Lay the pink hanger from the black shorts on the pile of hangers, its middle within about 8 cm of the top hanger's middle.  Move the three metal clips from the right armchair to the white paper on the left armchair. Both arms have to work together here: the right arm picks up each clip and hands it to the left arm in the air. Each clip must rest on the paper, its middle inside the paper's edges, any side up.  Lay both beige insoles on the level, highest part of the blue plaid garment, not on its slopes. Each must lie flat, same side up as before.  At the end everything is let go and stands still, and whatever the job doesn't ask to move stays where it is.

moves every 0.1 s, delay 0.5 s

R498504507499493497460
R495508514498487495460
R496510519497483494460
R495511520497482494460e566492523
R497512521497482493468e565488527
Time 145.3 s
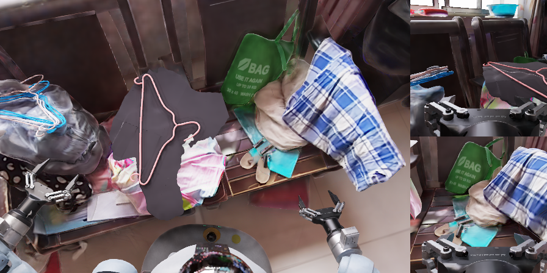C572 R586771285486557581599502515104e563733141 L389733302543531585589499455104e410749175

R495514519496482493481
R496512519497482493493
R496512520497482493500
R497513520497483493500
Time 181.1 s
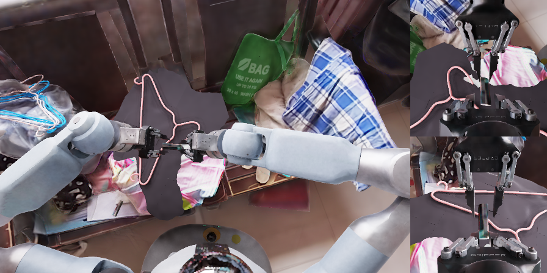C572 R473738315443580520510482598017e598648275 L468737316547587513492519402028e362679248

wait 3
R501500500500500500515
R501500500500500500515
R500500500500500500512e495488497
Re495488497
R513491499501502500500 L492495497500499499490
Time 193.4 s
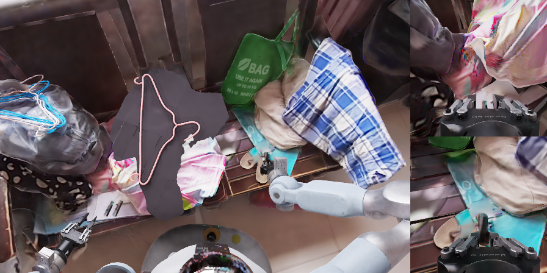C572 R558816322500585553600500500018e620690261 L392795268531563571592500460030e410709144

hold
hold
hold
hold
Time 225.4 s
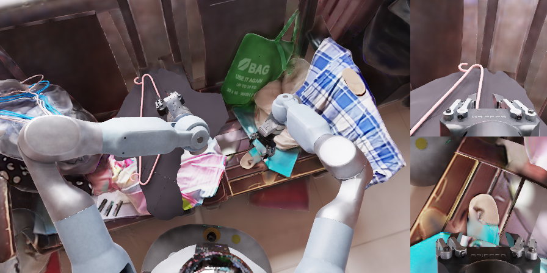C572 R548825331478593471437509577077e586695289 L457748367463563568587497550031e411656296

R498503497 L499505500
R497504498500499500500 L499505500
R497505497 L499504500
R497504498 L500504500
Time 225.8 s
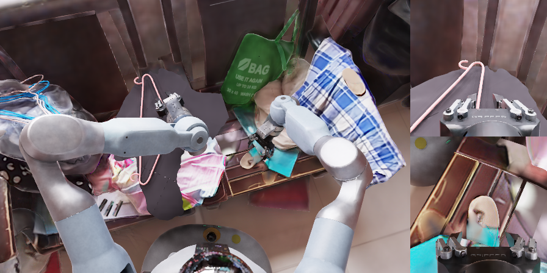C572 R547826329478593471437509577077e587697289 L456751367464564568587497550031e412655296

R500504499 L500503500
R500505500
R500505500
R500504500e502507498
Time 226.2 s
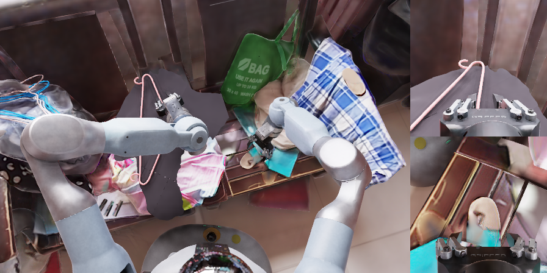C572 R546828328478593471437509577077e586697288 L456752367464563568587496550031e413656297

R501503500e503507497
R501502500
R502503500
R502503500
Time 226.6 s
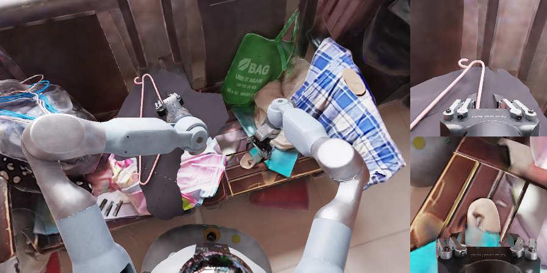C572 R545829328478593471436509577077e586699289 L456752367463563568587496550031e413656297

R500500500
hold
R500499500
hold
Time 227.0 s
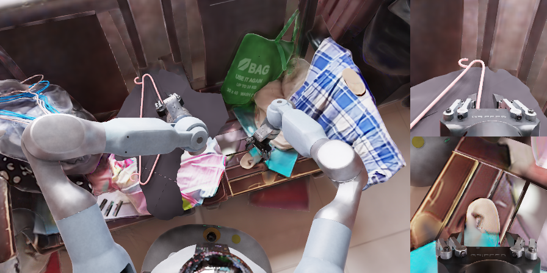C572 R544830328478593470436509576077e586701288 L456753367463564568587497550031e413657297

R500498499500500500468 L500500500500500500470
R500497499500500500468 L500500500500500500470
R500498500500500500477 L500500500500500500481
R500500498500500500487
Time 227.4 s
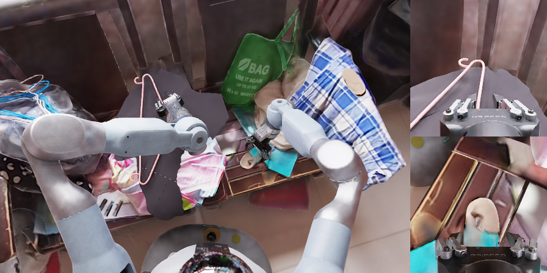C572 R544830328478593471436509577079e586701288 L456753367463564568587497550031e413657297

R500499499500500500487 L500499500500500500495
R501498499499499500487 L500499500500500500495
R495498495 L500497500
R487498494 L500494500
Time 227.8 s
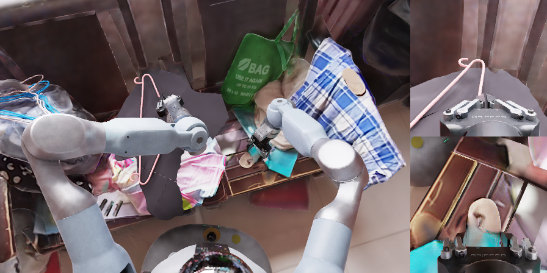C572 R544829329478593471436509577061e586700288 L456753367463564568587497550006e413657297

R480498489 L500486500
R478498488e504499498 L500480500
R481485489e510492497 L500472501
R484472490 L498468501
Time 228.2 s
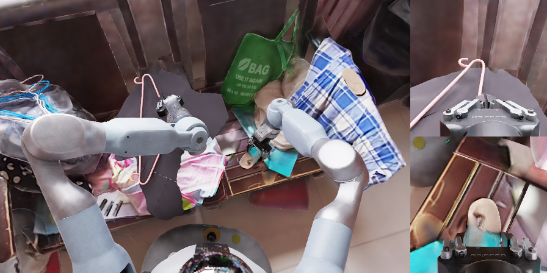C572 R544829328478593470436510576061e586700288 L456753367463564568587497550006e413656297

R492475496 L498478502
R495485499 L498491501
R499493498 L497499499
R499494499 L496499500
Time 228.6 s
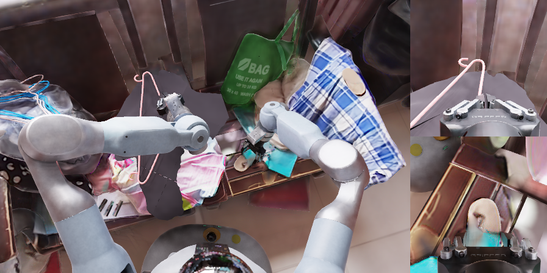C572 R537828324479593470436510576061e587699288 L456748367463564568587498549006e413654296

R499494500 L496499500
R499493500 L496499500
R499493500 L498499500
R499495500
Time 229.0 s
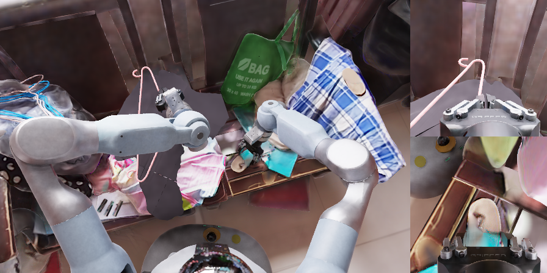C572 R535821322479593470436510576061e590694287 L457741367464563568587497549006e411650294

R499497500
hold
hold
hold
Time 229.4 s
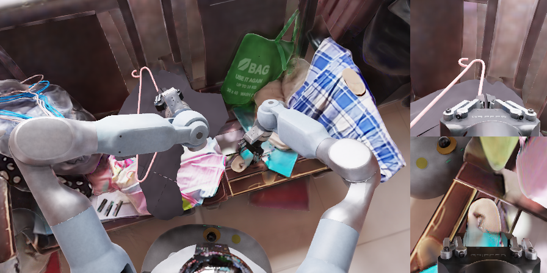C572 R534819322479593470436510576061e590693287 L456741367464563568587497549006e411650293

hold
hold
R509490502501507500490 L490495504496505498495
R517481504501514500490 L479489507492510496495
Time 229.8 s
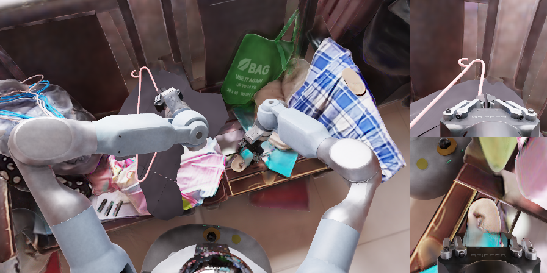C572 R534818322479593470436510576061e591692287 L456741367463563568587497550006e410650293

R523474507501518499490 L471484510491510495495
R521473506501518500490 L472484509491510496495
R512482503501510500490 L481489507495506497495
R514484503501511500490 L480490507496505497495e473511480
R516478504501515500490e525493478 L476491506492509497495e469516476
R516483505502511499490e520496482 L478492507495505497495
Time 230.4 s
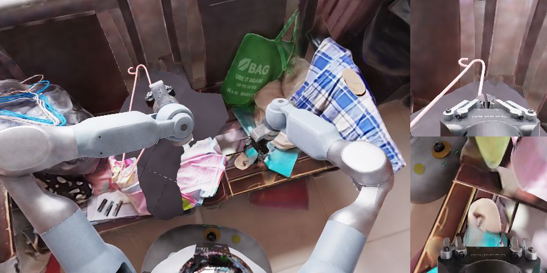C572 R538814323476593473444509582061e596689284 L452739369470569566590498543006e401650288

R512482504501511500490 L479492507496504497495
R515478504501515500490 L476492505494508497495
R517483506501511499490 L476492507496503498495
R514483504501510500490 L477494506497503498495e488510489
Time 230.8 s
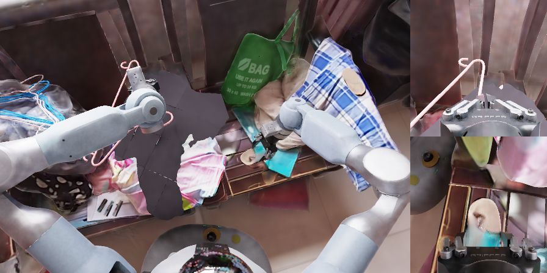C572 R544806325471593479462509592061e605684278 L443735371482577561595498531006e387651277

R517478504501515500490 L474495504495507498495e487511487
R517483506502512499490 L476496505496503498495
R514483505501511500490 L477495505497502498495
R518479505501514500490 L474496503496505498495
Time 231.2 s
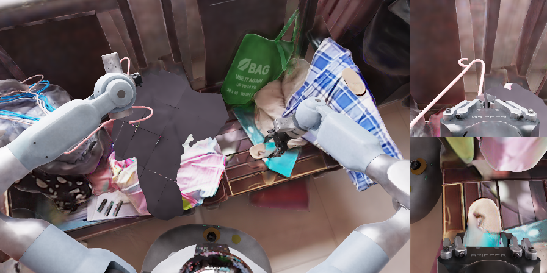C572 R554796328469594488485508599061e615680268 L433731374492583555598496521006e377655268

R519483507501512499490e512500481 L475496505498502499495
R516484506501511500490e511502482 L476497504498501499495
R520481505501514500490 L474498502497504498495
R521484505501512499490 L474496503498502501495e526437493
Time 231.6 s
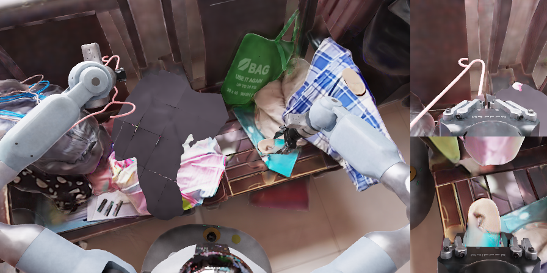C572 R560790330468595494501507600061e620677262 L424730375496586551599495516006e374658264

R518483507501511499490 L464495501498501503495e536436496
R522481507501513500490 L460498501497502501495
R529479509502515500490 L453499501498501502495
R529480509502515499490 L453500500498500503495
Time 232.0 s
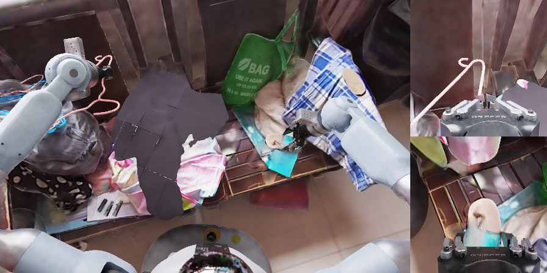C572 R568782331468595501522506597061e625676254 L416729376504589546599491509006e373654260

R528481509501515499490 L458501499498501502495e528480509
R529481509501515499490 L459500499498501502495
R531482509502514499490 L457500500
R532483510502514499490 L459502500498501502495
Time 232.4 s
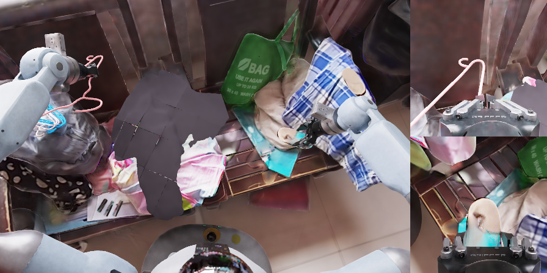C572 R576775333470595507537505593061e628675248 L407729376508590543599489505006e384632259

R532483510501514499490 L462503500e512501515
R532483510501514499490 L461504500498501502495
R536483509501514498490 L461507498
R536483508501514498490 L462509499499501501495
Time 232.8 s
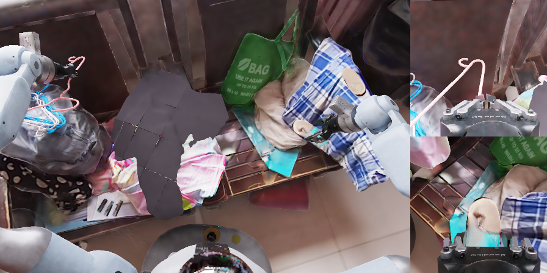C572 R588768336473595514557504582061e631673241 L391729376509591541599489503006e393625261

R537484508501514498490 L463515497e501513515
R537485508501513498490 L464516498e505513518
R538489509501512498490 L464518496
R539493510501510498490e493487506 L468517498
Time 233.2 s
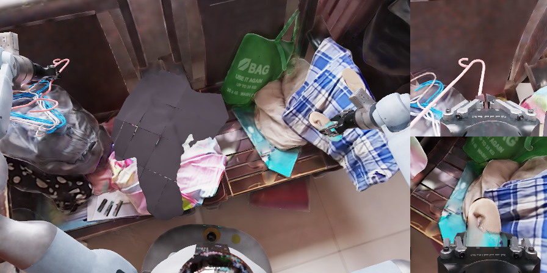C572 R601760340477595521574503567061e631666237 L375731375509592538599490501006e395627266

R539499509500508498490e493491510 L468520496
R540503509500506498490 L467522495e497522515
R538509509500503499490 L475522499e502521518
R535512507 L481522501
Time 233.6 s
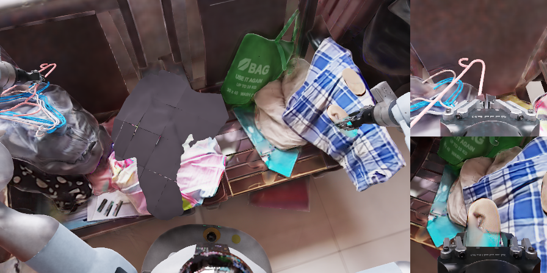C572 R614754343482595526585502552061e628655237 L361737374510592538599489500006e394633271

R525509504e493497515 L492512504
R520508504e492496514 L497506503
R519508504 L498503502
R519509503 L499503501e508504509
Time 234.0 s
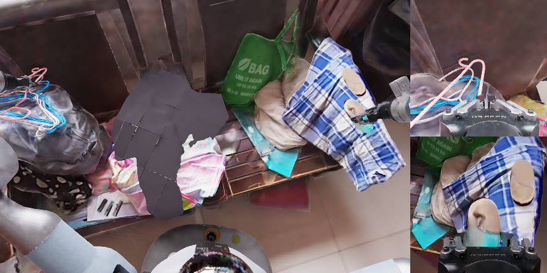C572 R626753347486595528590500544061e626653240 L352743373511592538599488500006e391640274

R516508502 L499503501e510503510
R510504503 L498503500
R506505502e495497508 L502499503
R503506502e494496508 L502498503
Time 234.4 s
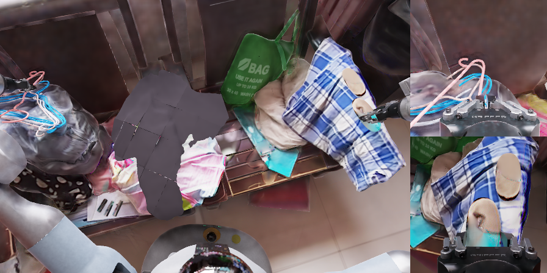C572 R636757349486595529590500544061e624653246 L346749374509592537600490501006e392645278

R506507499 L502498503
R506505501 L502498502e510500509
R504505501 L503498502e512500510
R503505501
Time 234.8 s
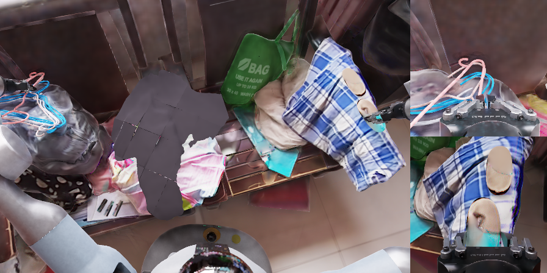C572 R641760350486595528590500543061e623655249 L346751373509592538599489502006e393646280

R503505502
R503503502e496497506
R502501501e496496505
R504500500
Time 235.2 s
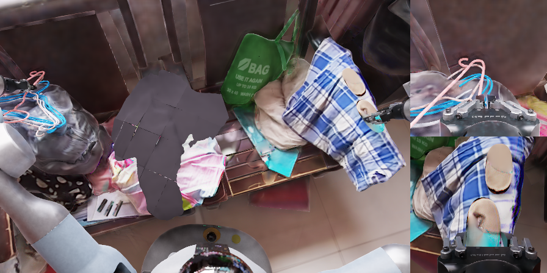C572 R642762350486595528590500543061e622655251 L346750374510592538599489501006e394646281

R502499501
hold
hold
hold
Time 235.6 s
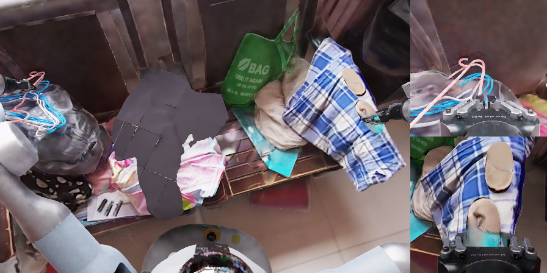C572 R642764350486595528590501543061e621655253 L346751374509592537600490501006e396646282

R501500500500500500518 L500500500500500500519
R501500500500500500518 L500500500500500500519
R501500500500500500514 L500500500500500500516
L500500500500500500505
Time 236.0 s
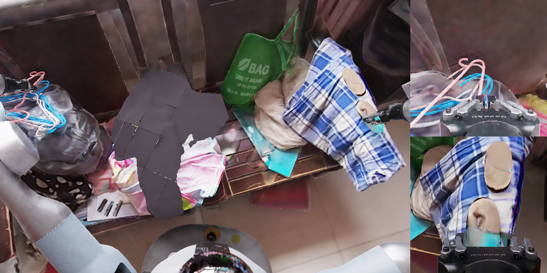C572 R642764350486595528590500543061e621654253 L346750374509592537600490501006e396646283

R500495499 L499486497
R500490499 L498473494
R500473494 L498460491
R500460488 L500458486
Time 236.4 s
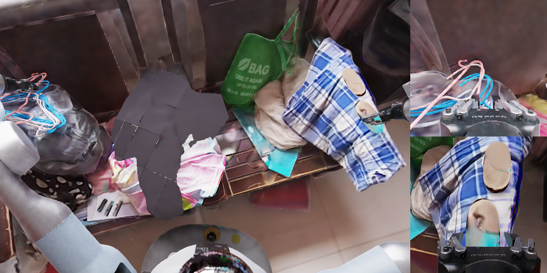C572 R643763351487595529590500543075e621654253 L346750374509592537600490501022e396646283

R500465487 L500471489e509481493
R499480487 L500486494e509492501
R498491486e498486489 L498496495
R499492490e496486494 L498497497
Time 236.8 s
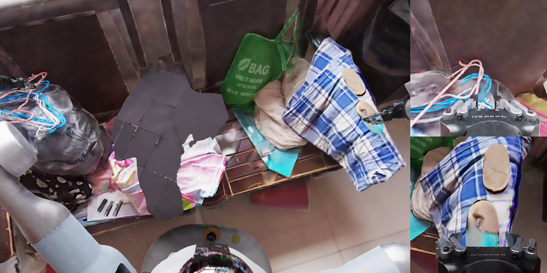C572 R643761351486595529590500543077e621654253 L346746373509592537600490501024e397643281

R500492492 L500496498
R499494494 L500496498
R499496494 L500497499e508501506
R500498495 L500498499e509502508
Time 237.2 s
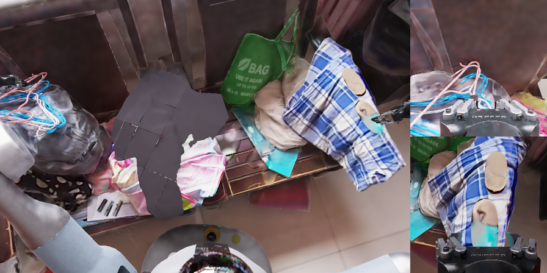C572 R643749345486595529590500543077e622646245 L346734369509592538600490501024e400635278

R499498496e495492501 L498501498
R499498496e494490501 L498501498
R500497496
R500497496
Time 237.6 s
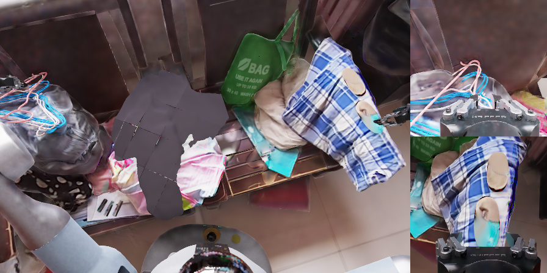C572 R643746343487595529590500543077e621643243 L346733368509592537600490501024e400634278

R499498497
R500500498
R500501498 Le503502504
R501501498 Le503502504
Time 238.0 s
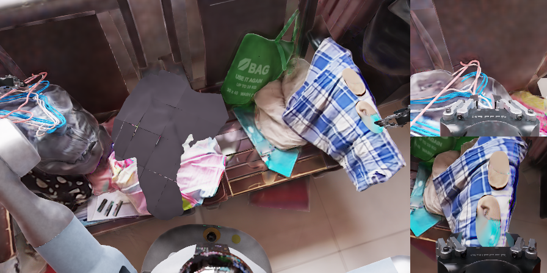C572 R643744341486595528590500543077e620640242 L346732368509592537600490501024e403635280

R501501498
hold
hold
hold
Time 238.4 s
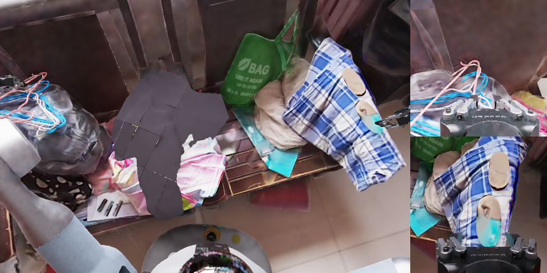C572 R642743341486595529590500543077e619639242 L346732368509592538599490501024e403635280

hold
hold
hold
hold
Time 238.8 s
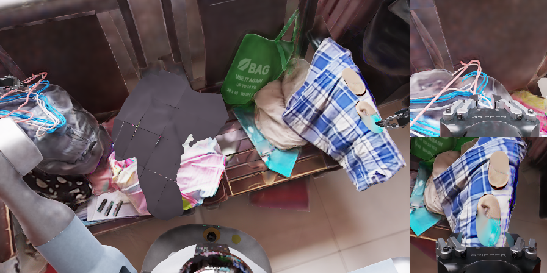C572 R643743340487595528590500543077e620639241 L346733368509592537600490501024e404635280

hold
hold
hold
hold
hold
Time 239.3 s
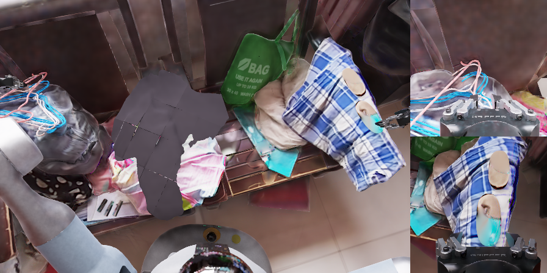C572 R643743340487595528590500543077e620639241 L346732368509592537600490501024e404635281

hold
hold
hold
hold
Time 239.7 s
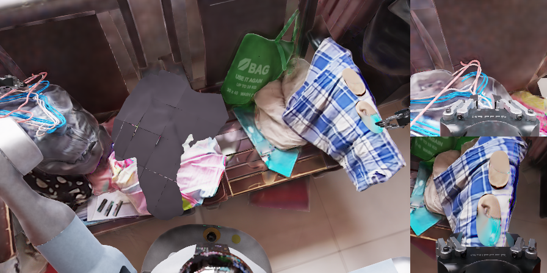C572 R643744340487595528590500543077e620639241 L346732368509592537600490501024e404635281

done
